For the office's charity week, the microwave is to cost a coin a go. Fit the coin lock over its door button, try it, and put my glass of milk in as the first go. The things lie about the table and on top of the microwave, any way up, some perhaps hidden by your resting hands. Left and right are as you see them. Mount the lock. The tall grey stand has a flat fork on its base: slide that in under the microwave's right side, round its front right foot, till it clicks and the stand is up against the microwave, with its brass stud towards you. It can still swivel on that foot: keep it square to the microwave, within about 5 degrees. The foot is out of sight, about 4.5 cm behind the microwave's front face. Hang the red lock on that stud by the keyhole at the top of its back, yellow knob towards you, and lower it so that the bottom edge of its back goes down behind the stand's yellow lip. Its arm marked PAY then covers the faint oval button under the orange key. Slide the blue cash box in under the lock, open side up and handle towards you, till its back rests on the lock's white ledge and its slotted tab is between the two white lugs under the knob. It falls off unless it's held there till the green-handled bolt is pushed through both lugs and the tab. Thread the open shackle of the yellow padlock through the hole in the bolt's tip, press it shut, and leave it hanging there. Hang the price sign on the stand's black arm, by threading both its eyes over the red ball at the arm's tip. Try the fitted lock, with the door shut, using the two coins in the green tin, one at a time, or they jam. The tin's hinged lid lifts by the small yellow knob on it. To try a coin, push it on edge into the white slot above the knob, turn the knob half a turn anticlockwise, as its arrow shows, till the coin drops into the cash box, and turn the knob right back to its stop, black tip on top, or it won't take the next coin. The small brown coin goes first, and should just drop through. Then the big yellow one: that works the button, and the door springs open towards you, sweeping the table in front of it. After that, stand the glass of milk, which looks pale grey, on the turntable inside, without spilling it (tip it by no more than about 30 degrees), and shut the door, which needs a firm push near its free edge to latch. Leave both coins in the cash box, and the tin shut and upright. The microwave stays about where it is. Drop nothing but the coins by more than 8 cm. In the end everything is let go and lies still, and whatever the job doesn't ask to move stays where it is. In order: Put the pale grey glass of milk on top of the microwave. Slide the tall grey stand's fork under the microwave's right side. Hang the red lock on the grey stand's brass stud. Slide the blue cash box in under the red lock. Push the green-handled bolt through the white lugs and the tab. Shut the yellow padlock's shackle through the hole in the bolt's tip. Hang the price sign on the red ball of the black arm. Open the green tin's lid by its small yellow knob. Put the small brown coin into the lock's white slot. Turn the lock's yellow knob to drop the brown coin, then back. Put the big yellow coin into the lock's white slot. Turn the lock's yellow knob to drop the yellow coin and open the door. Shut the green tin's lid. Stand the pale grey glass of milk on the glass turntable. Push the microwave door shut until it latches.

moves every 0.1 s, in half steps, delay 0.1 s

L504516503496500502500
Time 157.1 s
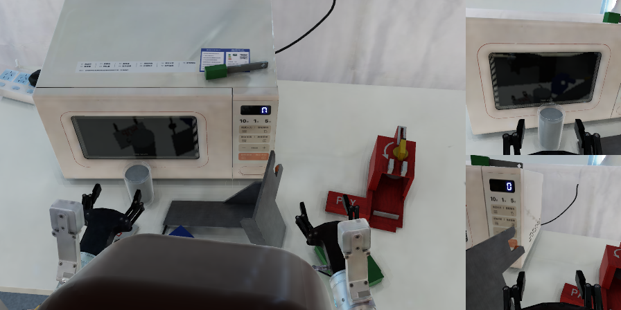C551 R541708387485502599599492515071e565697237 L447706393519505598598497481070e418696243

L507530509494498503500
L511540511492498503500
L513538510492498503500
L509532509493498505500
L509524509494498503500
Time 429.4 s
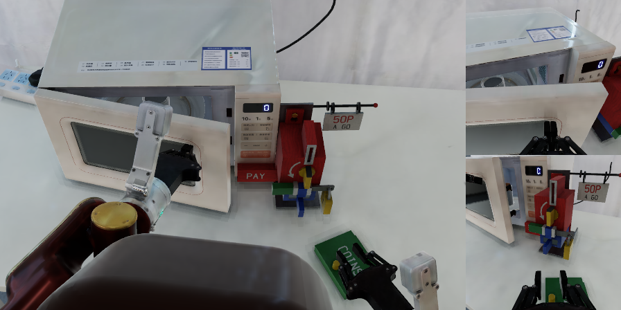C551 R548708362457516589590500543025e602674224 L482687402530536588595499468000e402688288

L538512548508500499500
L533512538
L527512537504500501500
L532508544506498501500
L523508541504490499500
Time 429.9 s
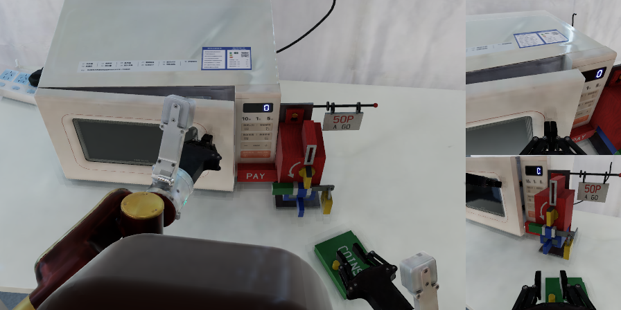C551 R548708362457516589590500543025e602674224 L490691412530532590595500468000e410689295

L510500535502484500500
L502496530502488502500
L497494527502494502500
L492492519
L492492515
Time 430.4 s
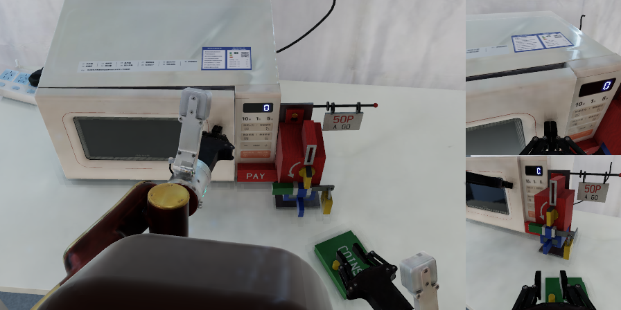C551 R548708362457516589590500543025e602674224 L493692417524531592597500475000e418689299

L492492515
L492492515
L492492513
L493492509
L493492489502498500514
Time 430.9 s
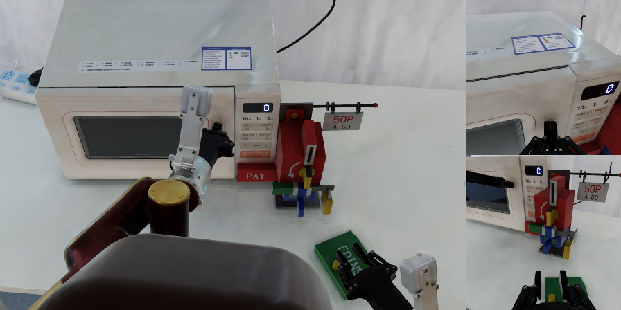C551 R548708362457516589590500543025e602674224 L493692419524531592597500475000e418689299

L492492471502498500511
L493494461502498502528
L491496463502498502521
L494496467502498502514e498514472
L496496472e501512476
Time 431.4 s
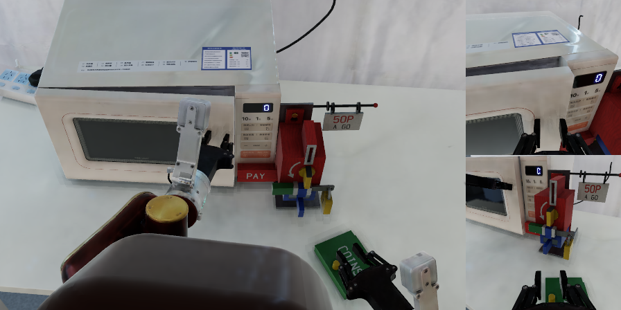C551 R548708362457516589590500543025e602674224 L493691411524531592597500475028e416691295

L498496484
L497494488
L495496489
L496496486
L496498486
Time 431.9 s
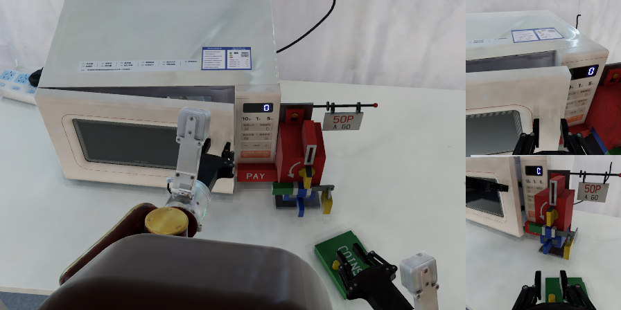C551 R548708362457516589590500543025e602674224 L493691407524531592597499475029e416693291

L496498484
L498498484
L499498492
hold
L496498501
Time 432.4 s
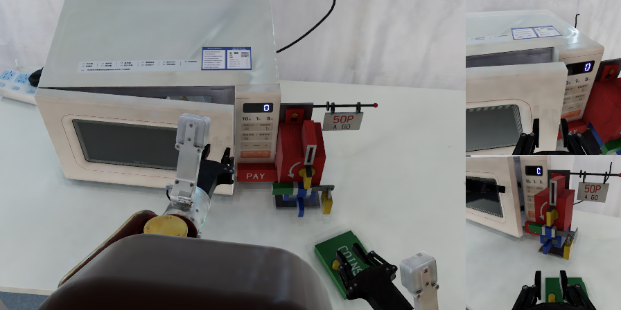C551 R548708362457516589590500543025e602674224 L493691404524531592597499475029e415693290

L496498501
L498498500
L498496500
L498496500
L498496500
L498496500
L498496500
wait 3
L500500512500500500471
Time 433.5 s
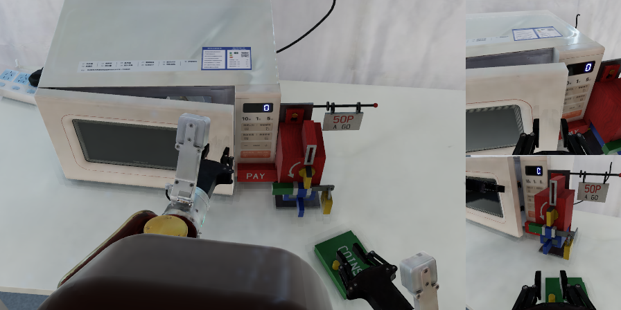C551 R548708362457516589590500543025e602674224 L493691404523530592597500476029e415693290

L499500522500500500471
L498500531500500500482
L498498533
L498498534
L499498536
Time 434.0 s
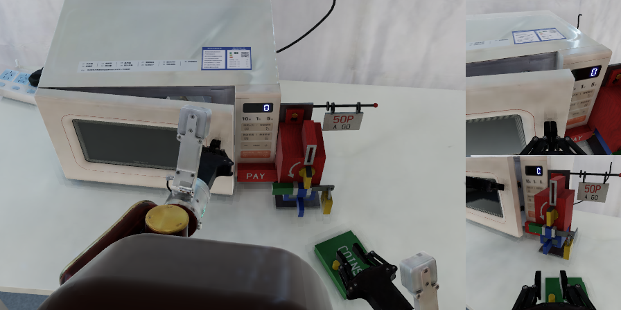C551 R548708362457516589590500543025e602674224 L493691409523531592597501475000e416692293

L497498537
L498498533
L499500522
L499500520
L497498521
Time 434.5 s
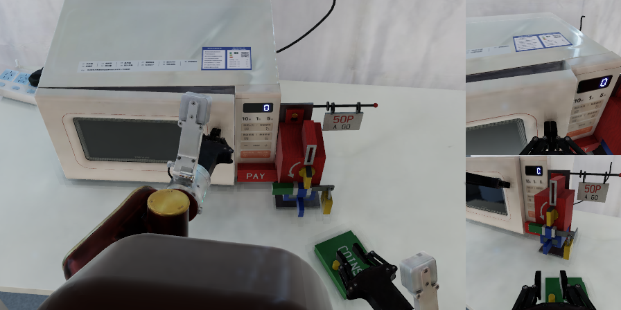C551 R548708362457516589590500543025e602674224 L493691415523530592597501475000e418691297

L496498519
L496498517
L496498517
L496498515
L496498513
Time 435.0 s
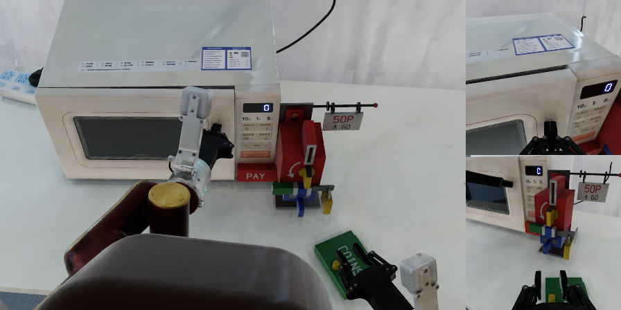C551 R548708362457516589590500543025e602674224 L493691418523531592597501475000e419690298

L496498513
L496498513
L495498511
L495498507
L495498505
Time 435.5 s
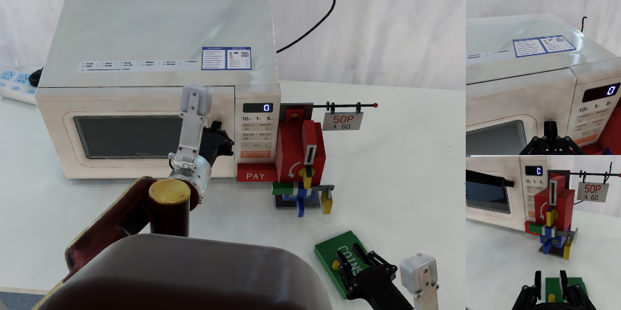C551 R548708362457516589590500543025e602674224 L493691420523531592597501475000e419690299

L495498505
L495498505
L495498505
L495498505
L497498504
L496498502
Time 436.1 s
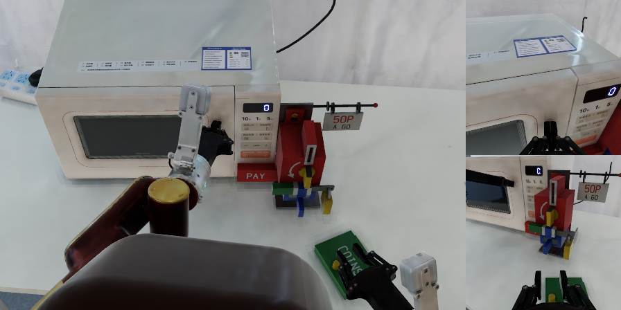C551 R548708362457516589590500543025e602674224 L493691420524531592597500475000e419690299

hold
hold
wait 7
L497498492
L498498484
L503502463500500500514
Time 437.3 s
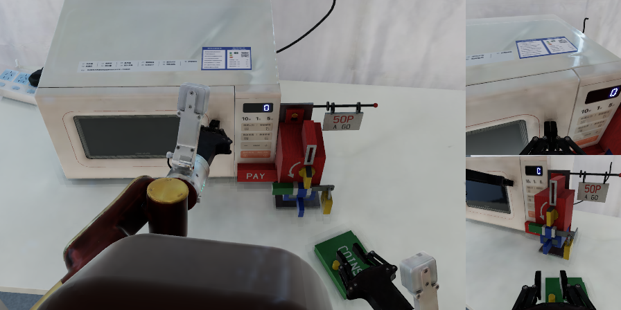C551 R548708362457516589590500543025e602674224 L492691420523530593597500476000e419690299

L507506447498502500511
L509506440498504500526
L509504446498502500518
L510506452498502500512
L513506460
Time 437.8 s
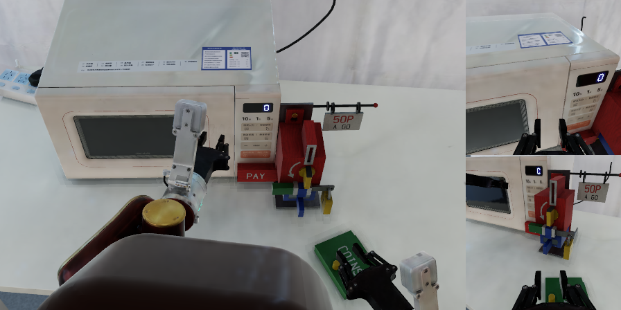C551 R548708362457516589590500543025e602674224 L491690409522530593597500477026e416692293

L509506473
L509506477
L507504477
L507506477
L505504479
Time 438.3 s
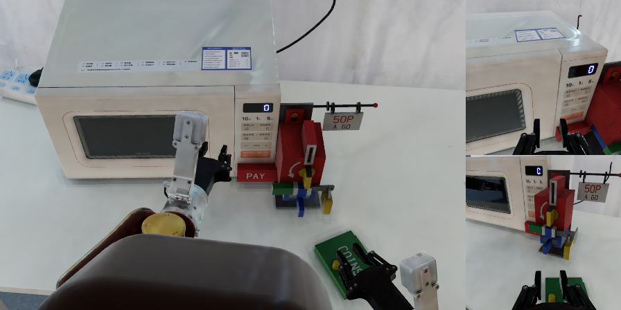C551 R548708362457516589590500543025e602674224 L492691404523530592597499476027e415693290

L505504479
L507502477
L508504481
L507504489
L505504493
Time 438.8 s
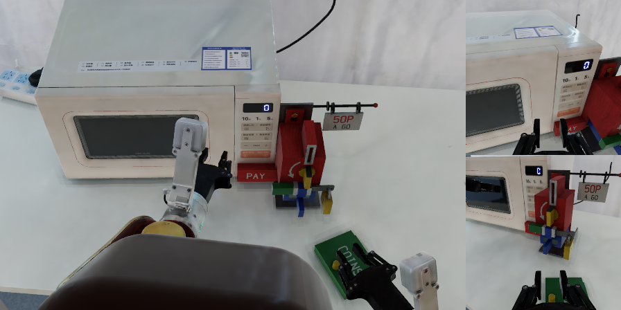C551 R548708362457516589590500543025e602674224 L492691401523531592597499476027e414694288

L505504493
L505504493
L505504493
L503500496
hold
hold
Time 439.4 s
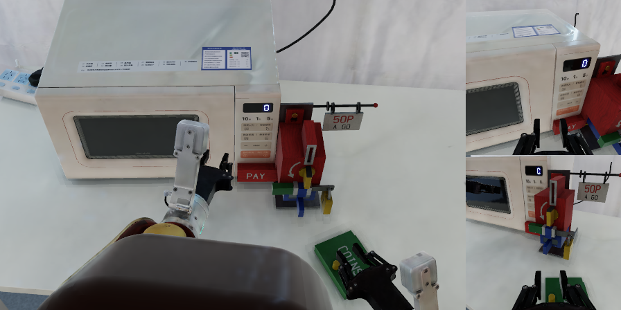C551 R548708362457516589590500543025e602674224 L493691400523531592597500476027e414694287

hold
hold
hold
hold
hold
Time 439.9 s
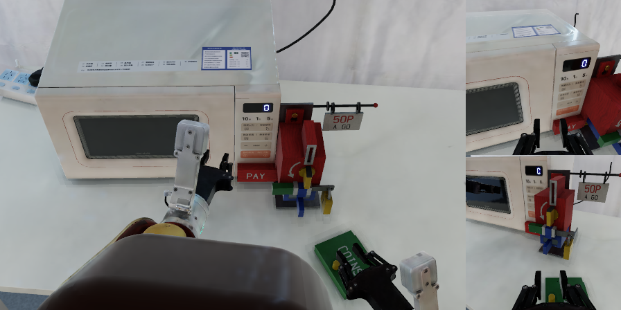C551 R548708362457516589590500543025e602674224 L493691400523531592597500476027e414694287

hold
hold
hold
hold
hold
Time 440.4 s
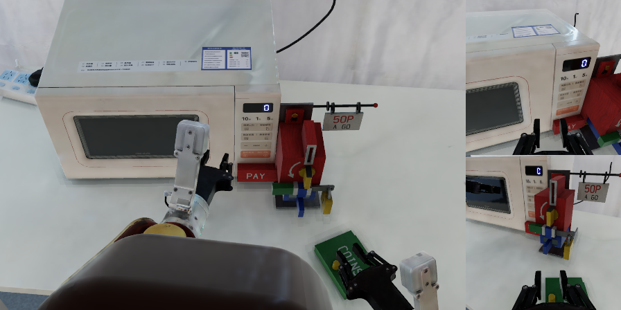C551 R548708362457516589590500543025e602674224 L493691400523531592597500476027e414694287

hold
hold
hold
hold
hold
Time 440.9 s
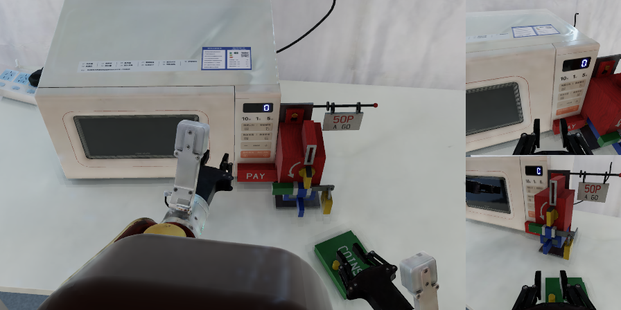C551 R548708362457516589590500543025e602674224 L493691400523531592597500476027e414694287

done
